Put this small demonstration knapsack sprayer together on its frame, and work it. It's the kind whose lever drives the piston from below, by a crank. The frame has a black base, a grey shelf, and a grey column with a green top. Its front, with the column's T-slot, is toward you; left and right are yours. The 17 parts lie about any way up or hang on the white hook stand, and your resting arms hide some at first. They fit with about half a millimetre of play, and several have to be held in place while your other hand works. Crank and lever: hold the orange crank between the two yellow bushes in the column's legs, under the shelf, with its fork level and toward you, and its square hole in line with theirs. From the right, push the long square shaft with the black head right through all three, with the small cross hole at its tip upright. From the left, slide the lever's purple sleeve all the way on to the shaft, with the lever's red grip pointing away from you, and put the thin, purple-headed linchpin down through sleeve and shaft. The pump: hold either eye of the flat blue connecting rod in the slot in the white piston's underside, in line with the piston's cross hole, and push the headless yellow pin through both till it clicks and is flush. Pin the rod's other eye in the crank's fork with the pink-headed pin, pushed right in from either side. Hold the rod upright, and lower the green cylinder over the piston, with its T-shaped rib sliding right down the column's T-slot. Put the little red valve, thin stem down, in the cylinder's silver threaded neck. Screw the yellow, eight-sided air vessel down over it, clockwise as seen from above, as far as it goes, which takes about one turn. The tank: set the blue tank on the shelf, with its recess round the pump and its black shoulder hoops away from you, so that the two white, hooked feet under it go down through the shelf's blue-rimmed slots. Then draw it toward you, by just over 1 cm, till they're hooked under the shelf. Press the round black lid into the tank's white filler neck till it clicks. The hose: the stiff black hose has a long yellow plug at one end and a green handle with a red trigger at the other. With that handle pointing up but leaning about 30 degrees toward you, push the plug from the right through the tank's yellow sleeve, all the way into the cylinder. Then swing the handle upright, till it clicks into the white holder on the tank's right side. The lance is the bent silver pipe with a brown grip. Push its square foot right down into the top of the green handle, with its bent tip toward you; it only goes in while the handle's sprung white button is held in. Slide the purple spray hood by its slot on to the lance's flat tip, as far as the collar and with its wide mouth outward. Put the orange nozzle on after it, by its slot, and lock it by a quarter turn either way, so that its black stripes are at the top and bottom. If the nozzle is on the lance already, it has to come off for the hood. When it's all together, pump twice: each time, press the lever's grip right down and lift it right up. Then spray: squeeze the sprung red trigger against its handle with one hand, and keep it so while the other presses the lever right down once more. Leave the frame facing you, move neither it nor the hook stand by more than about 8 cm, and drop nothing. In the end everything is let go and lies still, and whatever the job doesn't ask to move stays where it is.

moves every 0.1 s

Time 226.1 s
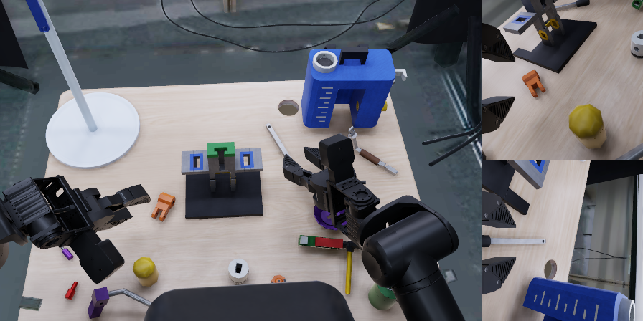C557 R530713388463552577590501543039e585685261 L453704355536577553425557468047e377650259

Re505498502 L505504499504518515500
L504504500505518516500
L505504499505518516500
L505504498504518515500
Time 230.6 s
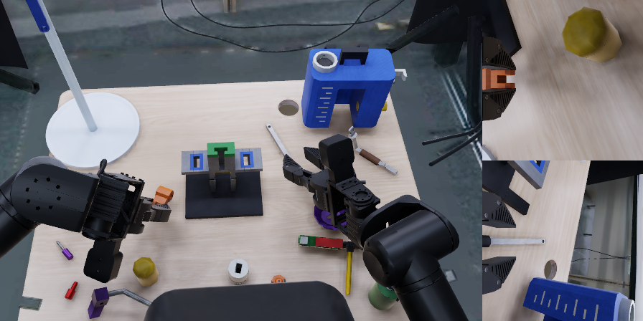C557 R530713388463552577590501543039e586684262 L460715359519587546407501538025e393655284

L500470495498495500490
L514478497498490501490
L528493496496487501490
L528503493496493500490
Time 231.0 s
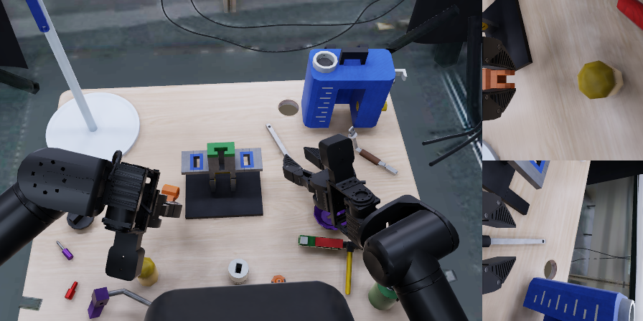C557 R530713388463552577590501543039e586684262 L465709357513589545403501525025e397656288

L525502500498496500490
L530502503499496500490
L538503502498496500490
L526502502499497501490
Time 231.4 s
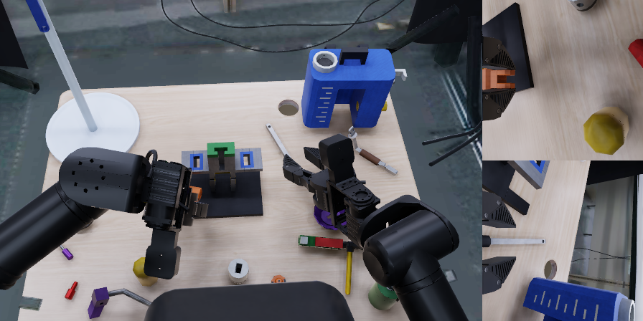C557 R530713388463552577590501543039e586684262 L478710357509590543402501519025e407660293

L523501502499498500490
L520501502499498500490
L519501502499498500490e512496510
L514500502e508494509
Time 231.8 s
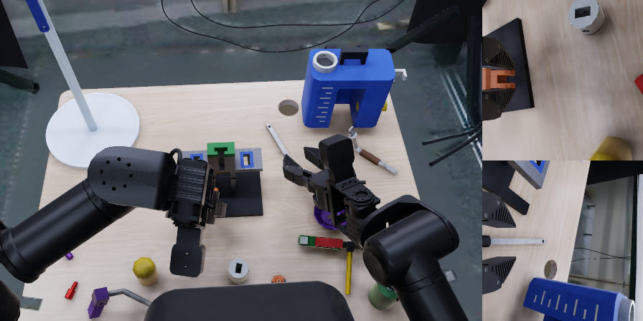C557 R530713388463552577590501543039e586684262 L486711357508591542401501516025e413661297

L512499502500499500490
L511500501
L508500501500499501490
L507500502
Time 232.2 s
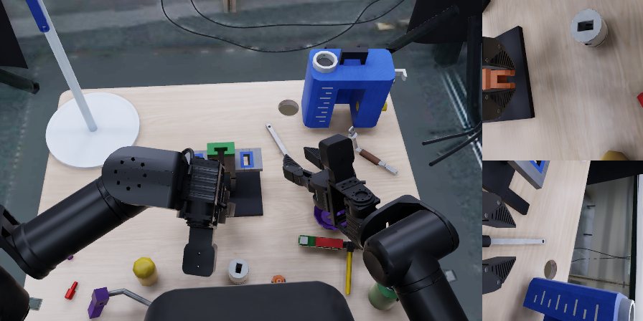C557 R530713388463552577590501543039e586684262 L490712357507591541401501515025e416660299

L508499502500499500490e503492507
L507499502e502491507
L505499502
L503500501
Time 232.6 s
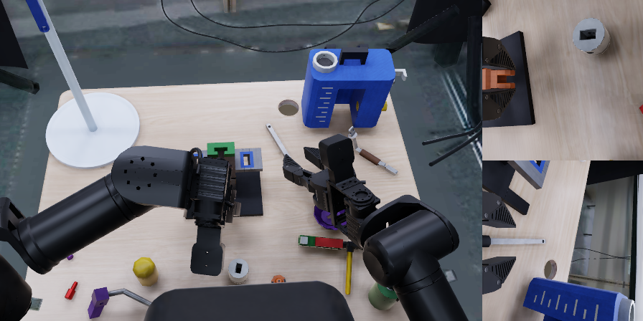C557 R530713388463552577590501543039e586684262 L492712358507591541401501514025e417658300

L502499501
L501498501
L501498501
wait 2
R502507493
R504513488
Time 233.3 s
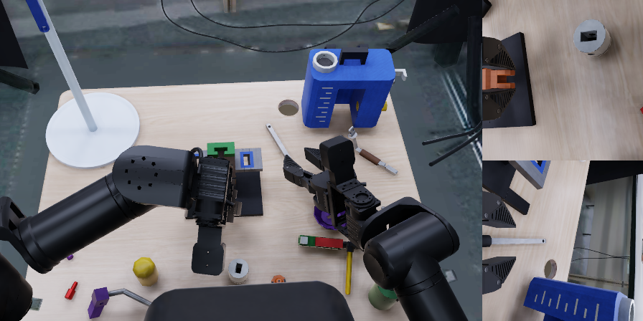C557 R530714387463552577591501542039e587685261 L492712358507591541401501514025e417658301

R505517486499500499500
R503515491
R501512494
R500512495
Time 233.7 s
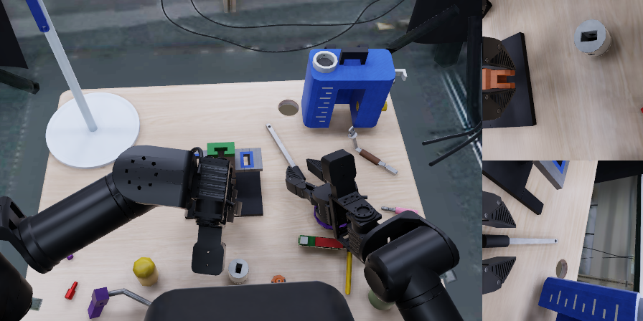C557 R532719384464552577591500542039e588685257 L492712358507591541401501514025e417658301

R500510496
R499508500
R498507503
R497505505
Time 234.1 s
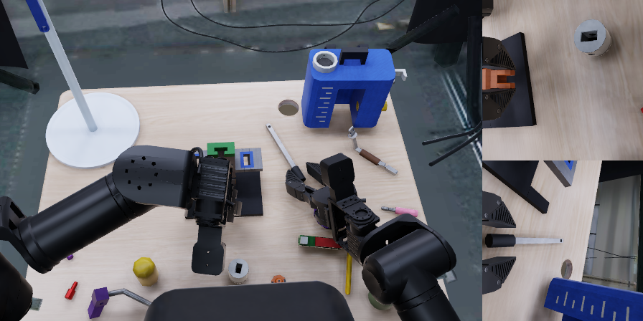C557 R532722385464553577591500542039e588685257 L492712358507591542401501514025e417658301

R496503504
R497501502500500500460
R498500500500500500460
R499500500500500500470
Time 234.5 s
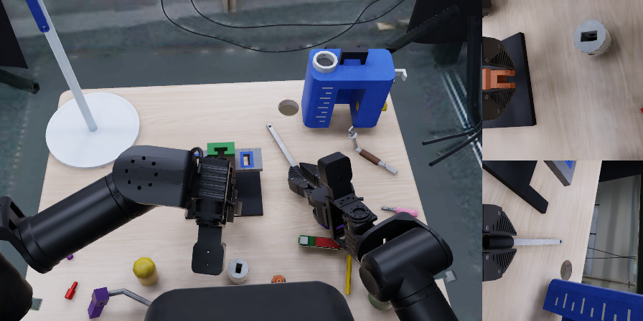C557 R531722385464553577591500542018e587685258 L492712358507591541401501514025e417658301

R499500500499500500482
R499500500500500500482
R499500500500500500482
hold
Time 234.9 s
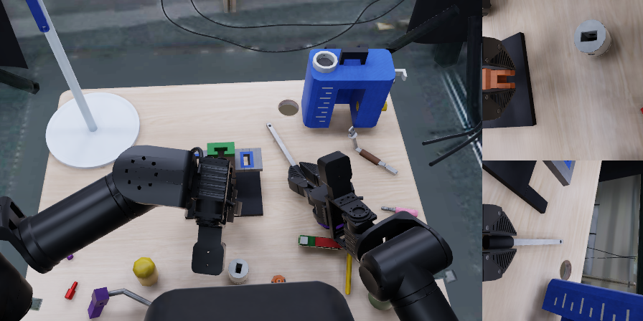C557 R531722386464553577591500542018e587685258 L492712358507591541401501514025e417658301

hold
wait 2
R499485499 L500506500
R499469499 L500512500
R501458507501495501490 L499510499
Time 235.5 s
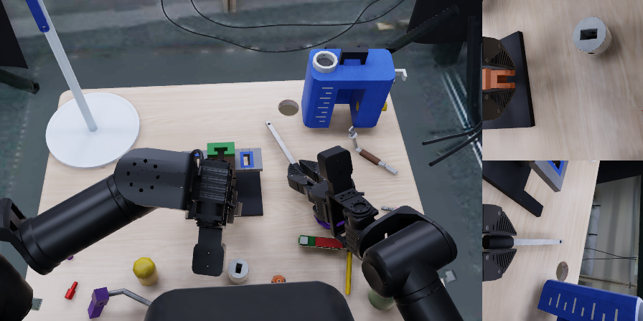C557 R530716385463554575590501544018e588684260 L492714358507591542401501514025e417659300

R503456512502490501490 L499505499
R507468519502484500490
R506480522502479500490
R511491523501478499490 Le497494503
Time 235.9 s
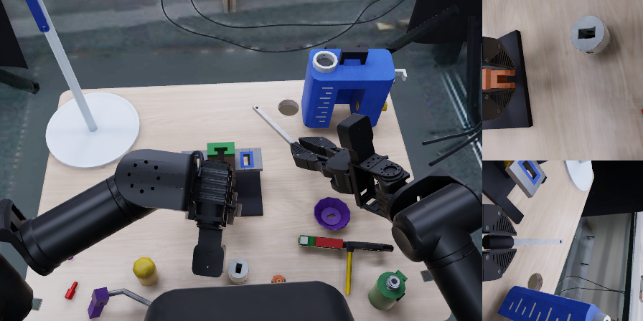C557 R530705391443552564575502566018e598676271 L492714358507591541401501514025e417659300

R510493520501477499490 Le497494503
R510496514501477499490
R510498508501478499490
R509503499501478500490
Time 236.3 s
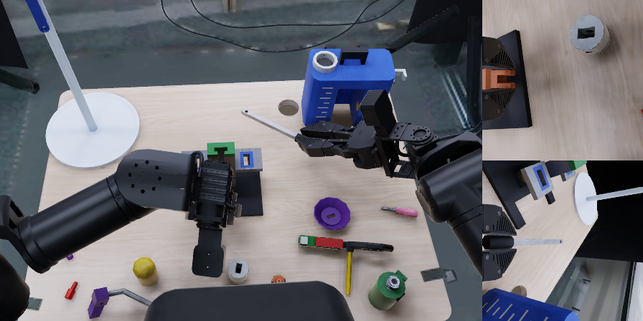C557 R532704394424551541548501588018e604667282 L492714358507591541401501514025e417658301

R509504494501478500490
R510509485500478500490
R510509480500477500490
R510512476500477500490 Le498494503
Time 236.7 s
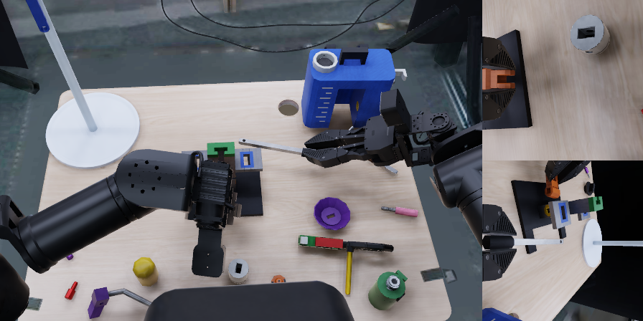C557 R535707386414550513516501599018e602663289 L492714358507591541401501514025e417657301

R509512475501478500490 Le498494503
R502517481501484500490
R496521488500490500490
R495513494499495500490
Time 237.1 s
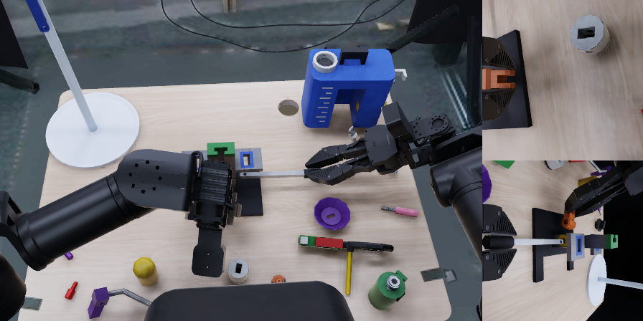C557 R536714378414550495495501600018e596662295 L492714358507591541401501514025e416656301

R498504499
hold
hold
hold
L500500502500499501490
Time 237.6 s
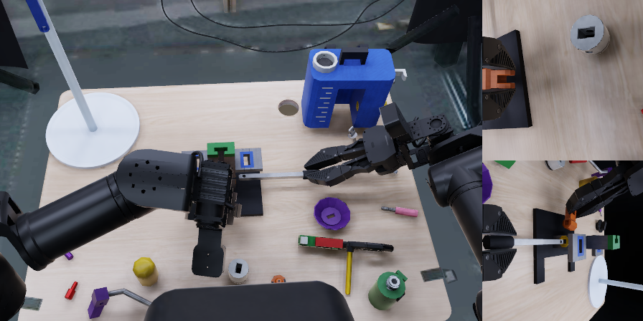C557 R536714379414550495494501600018e595662296 L492714358507591541401501514025e416656301

L499500505501498501490
L499501506
L499501506
L499500505
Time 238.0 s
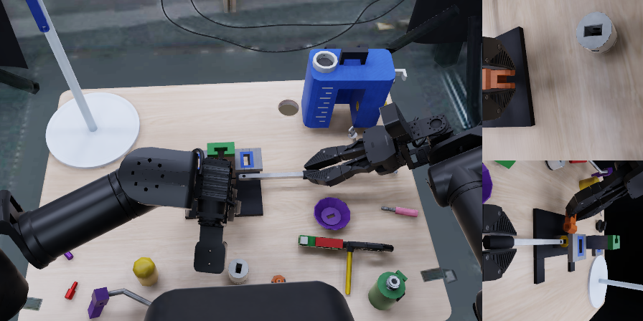C557 R536714379414550495494501600018e595662296 L492715360505591542401500512025e417656302

L499500505
L499500504
L499500504
L499500504
